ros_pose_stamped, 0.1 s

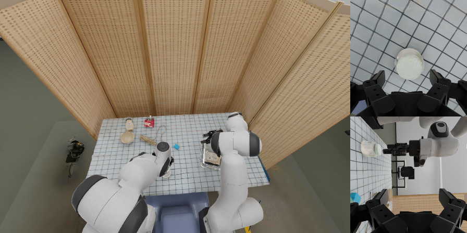R 469 -179 224, -26 97 0, 0 0 100, 85. L 298 97 110, -1 1 -100, 56 -83 -1, 76. Camera -69 43 1153, 63 -2 -78, -1 -100 1
right_pose: {position: {x: 0.4694, y: -0.1789, z: 0.2239}, orientation: {x: 0.090, y: -0.700, z: -0.702, w: 0.093}}
right_gripper: {position: 0.0850}
left_pose: {position: {x: 0.2982, y: 0.0975, z: 0.1100}, orientation: {x: -0.956, y: -0.294, z: 0.002, w: 0.007}}
left_gripper: {position: 0.0759}

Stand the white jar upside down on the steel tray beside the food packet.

right_pose: {position: {x: 0.4694, y: -0.1790, z: 0.2239}, orientation: {x: 0.089, y: -0.701, z: -0.702, w: 0.092}}
right_gripper: {position: 0.0847}
left_pose: {position: {x: 0.3042, y: 0.0969, z: 0.0916}, orientation: {x: -0.955, y: -0.295, z: 0.000, w: 0.001}}
left_gripper: {position: 0.0756}
